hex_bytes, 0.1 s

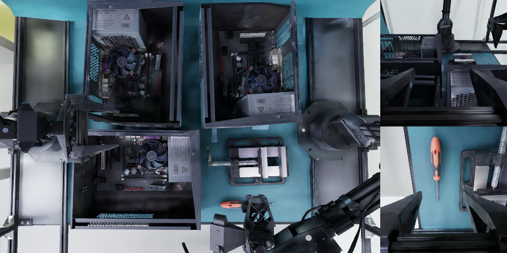R 167 645 -216, 1 100 0, 0 0 100, 55. L -166 540 21, 100 3 2, 2 0 -100, 70. Camera 830, 2 100 5, 100 -2 0

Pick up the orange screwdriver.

7FF7FF8618008008003CA800800800800800800000
